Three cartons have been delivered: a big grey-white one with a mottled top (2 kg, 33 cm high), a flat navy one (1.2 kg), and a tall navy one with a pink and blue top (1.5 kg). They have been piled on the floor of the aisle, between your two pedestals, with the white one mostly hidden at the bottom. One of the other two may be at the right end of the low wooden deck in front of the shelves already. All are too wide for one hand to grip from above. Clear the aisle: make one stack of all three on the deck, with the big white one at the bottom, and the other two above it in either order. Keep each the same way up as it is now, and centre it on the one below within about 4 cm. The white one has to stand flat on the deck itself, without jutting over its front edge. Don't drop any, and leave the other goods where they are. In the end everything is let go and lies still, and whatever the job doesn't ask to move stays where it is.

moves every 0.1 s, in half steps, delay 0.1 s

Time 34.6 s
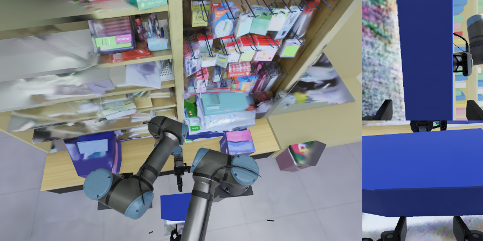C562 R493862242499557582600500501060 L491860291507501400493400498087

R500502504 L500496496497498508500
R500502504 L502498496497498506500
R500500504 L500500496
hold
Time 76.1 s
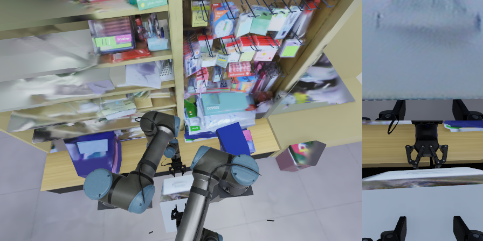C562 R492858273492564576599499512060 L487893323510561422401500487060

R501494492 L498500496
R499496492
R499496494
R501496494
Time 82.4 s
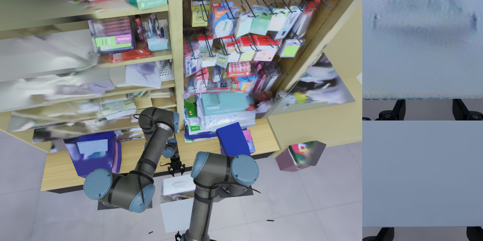C562 R497918237489554583599500513087 L486886322512563423401500485060

R499484508504500500500 L499476494502500500500
R499482510506500501500 L499472494
R498480514506500501500 L498468496
R498480516 L500468498500502500500
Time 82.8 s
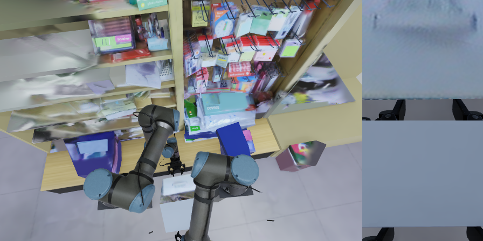C562 R497915237489553584599500513087 L486882322512564424401500484060

R498482516504500500500 L500466498502502500500
R496486514 L498474496
R496486514506500501500 L499474494
R498482516 L498474498502500500500
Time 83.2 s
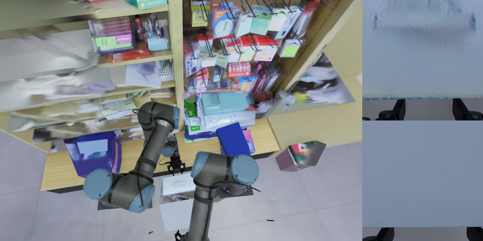C562 R496913239489551585599500513087 L486876323511565425401500485060

R498480518506500501500 L498468498
R498484516 L498474498
R498486514506500501500 L498474496500500502500
R498482516 L498472498
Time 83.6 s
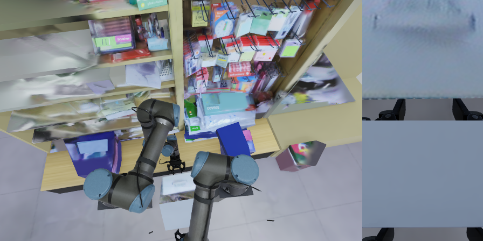C562 R496911241489549586599500513087 L486872324512566426401501485060

R498480518 L498466498502500502500
R498484514504502500500 L500472498
R498486514 L498472496502500500500
R498484514506500501500 L498472496
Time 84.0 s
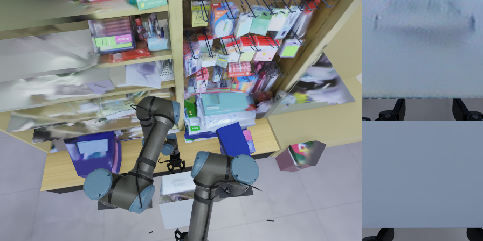C562 R496908243489548587599500513088 L486866324511568427401500485060

R498482520 L498468500504500500500
R496484516 L498474498
R496484516504500500500 L496474498
R494484515 L494472495502500500500
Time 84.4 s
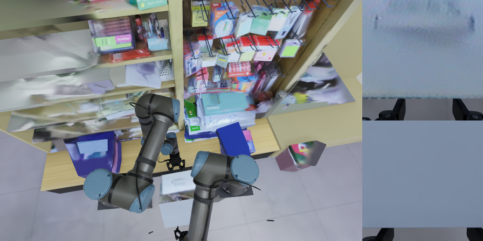C562 R496906246488546588599500513088 L486861325511569429401500485060

R494482517 L492468497
R494484515504500500500 L494472497504500500500
R494484517 L492472497
R490484517 L490470495504500500500
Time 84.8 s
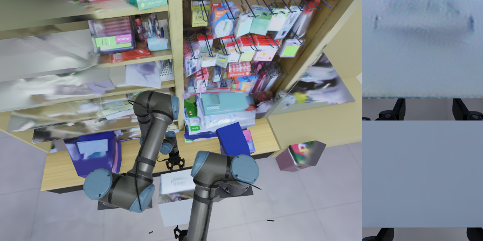C562 R495903248488545589599500513088 L485856326511571431401501484060

R490482521504500500500 L490468497504500498500
R490484519 L489468495504500498500
R492486515 L492480495
R492486515 L490480495502500500500
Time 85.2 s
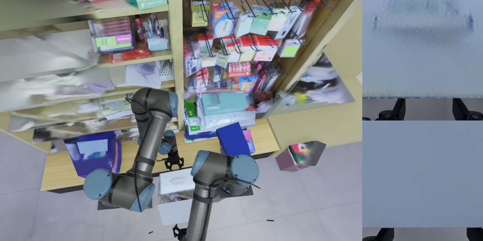C562 R493901250488544589599501513088 L483851327512573433401502484060

R490486515504500500500 L489478495504500500500
R488484521 L486468496506500501500
R488482521 L486468496504500500500
R492486515 L490478497
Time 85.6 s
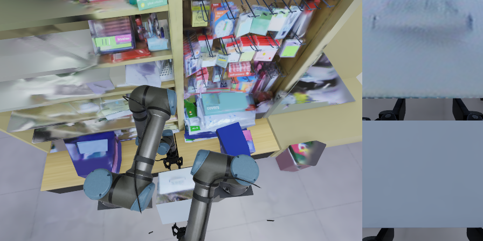C562 R491899253488543590599501513088 L482846327512576436401502484060

R492486515502498498500 L490480495502498498500
R490488515 L490478495504498498500
R488484519 L486470496506498499500
R488484519504500500500 L488470497
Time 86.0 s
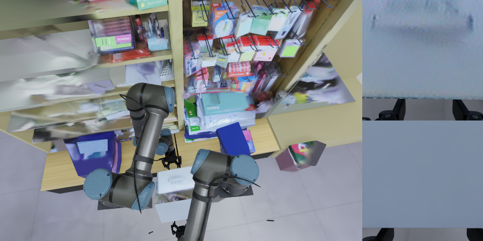C562 R490897255487542590599500514088 L480842328514577438402504483060

R490486515 L490478497
R490486515 L492478497502500500500
R490486515 L490476497504500500500
R488484519502498500500 L486470496506500499500
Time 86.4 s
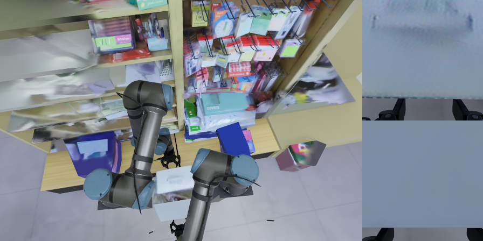C562 R488895257487541590599500514088 L478838328514579440402504483060

R488484519 L486470496506500499500
R491486513 L490478495
R491486513504500500500 L492478495
R490486515 L490478497502500500500
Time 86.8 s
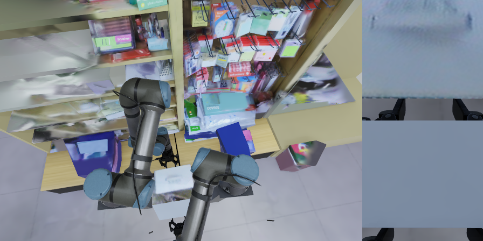C562 R486893260486541590599501515088 L476833328515581443402505483060

R488482519 L486470498504498498500
R488482519 L486470498506498499500
R491488513 L490478497
R491488513502498498500 L492480497504500500500
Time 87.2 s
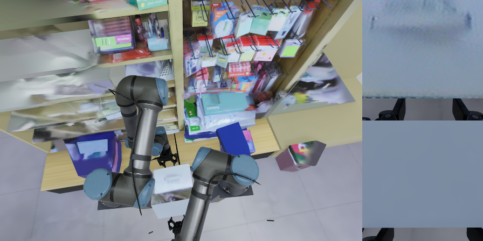C562 R484891262486540591599501515088 L474828329516583446402507482060

R491486513 L490476497
R488482517504498500500 L488470499506500499500
R486484517 L488470499
R491488511 L492480499
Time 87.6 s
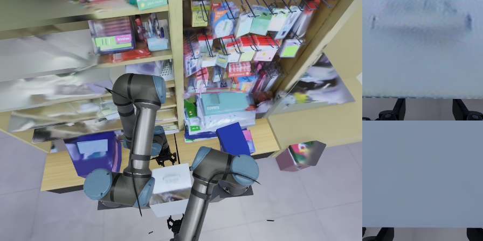C562 R482889264485539591599500516088 L472824329516584449402507482060

R490488515 L492480501504500500500
R490488519502500498500 L492476503506500501500
R485484525 L487470505508498501500
R485484527504500500500 L487470507506498501500
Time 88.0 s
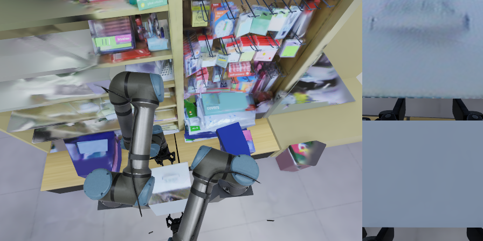C562 R481888267485538591599500516088 L471819330516586452402508482060

R488486517 L490478503
R490490521 L493482507504500500500
R489490525504500498500 L493482509506500501500
R486490533 L491480513508500501500
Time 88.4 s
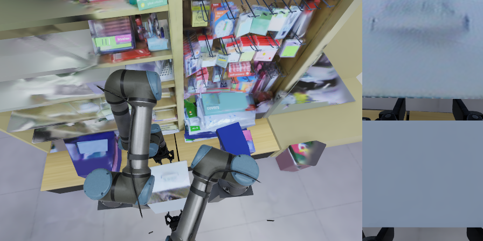C562 R479886271485537592599501516088 L469815332516588455402508481060

R487490531 L489480513506500501500
R488490533504498500500 L490480515506500501500
R487490527 L491482509
R487492527 L493486513504500500500
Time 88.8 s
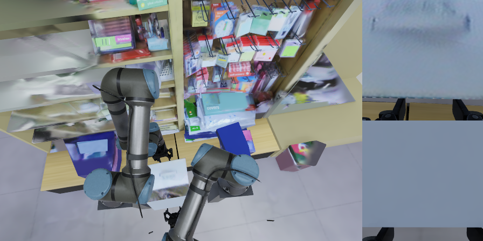C562 R477885276485536592599500516088 L467812335516590459402508481060

R489494531 L492492517504500500500
R488494533 L490492521506500501500
R488494535504500500500 L490492521
R488494535 L490492521504500500500
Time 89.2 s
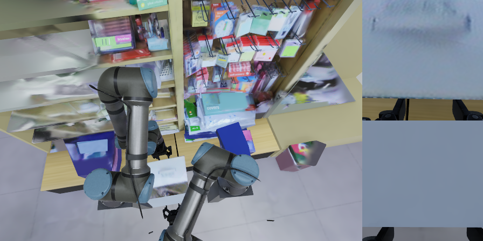C562 R474884282485535592599501516088 L465810339515591462402509482060

R491496531 L492494519504500500500
R490496533 L491496523506500501500
R490498535 L489498525
R490498537 L489500527504500500500
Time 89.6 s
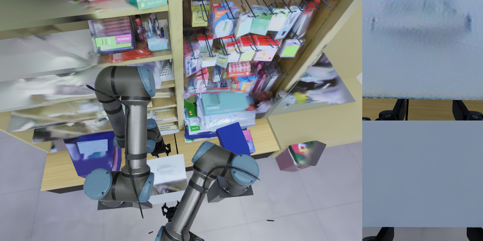C562 R472884287485534593599501516088 L464809343515593465402509482060

R490500537 L489500527504498500500
R490498535504500498500 L489500527
R492498535 L491500525504500502500
R492498533 L491502525
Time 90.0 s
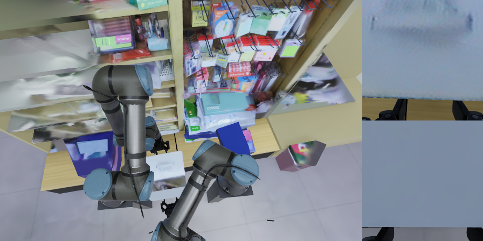C562 R470884292485534593599501516088 L461809349515594468402509481060

R490498533 L491500525504500500500
R490498535 L491500529504500500500
R490498537 L491500527
R490500537 L491500529504500500500
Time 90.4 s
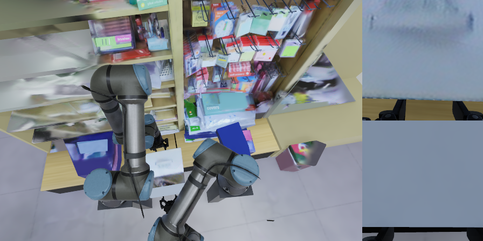C562 R468884298485533593599501516088 L460809354514595470402509482060

R490498533504498500500 L491500525
R490498533 L489500525504498500500
R488498533 L489502525
R486500535 L487500525504500502500
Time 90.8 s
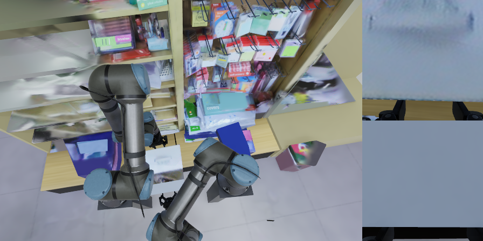C562 R466884303484532593599501516088 L458809359514595473402509481060

R488498535 L487500527504500500500
R488498535 L487500527504500500500
R489498531504500498500 L489502525504500500500
R487500531 L488502521
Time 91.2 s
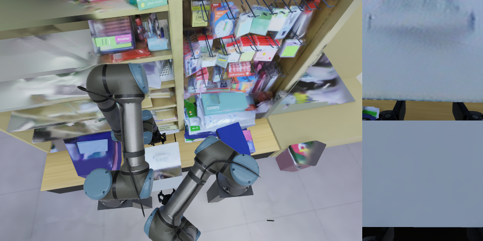C562 R464884309484532593599501516088 L455809364513596476402509481060

R483500528 L484502520502500502500
R481498530 L479502522502500502500
R481500528 L481502522504500502500
R481500530 L481500522
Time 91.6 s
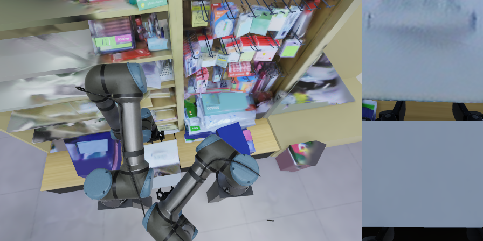C562 R461885313485531594599501516088 L452809369512597478402508481060

R483500526504500500500 L484500520502500502500
R481498526 L482502520502500504500
R479500524 L480502520
R477500528 L477502522504500502500
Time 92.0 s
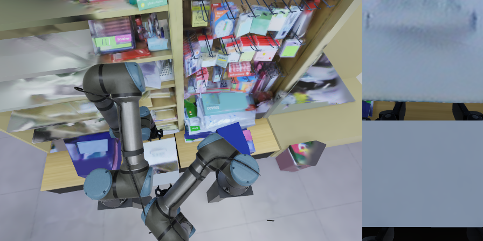C562 R457885318485530594599501516088 L449809373510597479402506482060

R477500526 L478502520504500502500
R479500528 L479502522
R479500524502500500500 L480502518502500502500
R479500524 L480504518502500502500
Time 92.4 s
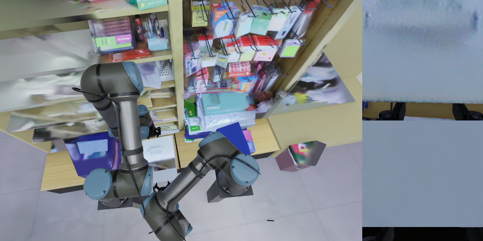C562 R453885322485530594599501516088 L445809377508598482402505482060

R479500524504500500500 L480504518
R479500528 L478504520502500504500
R477500526 L478502518
R477500526 L478502520504500504500
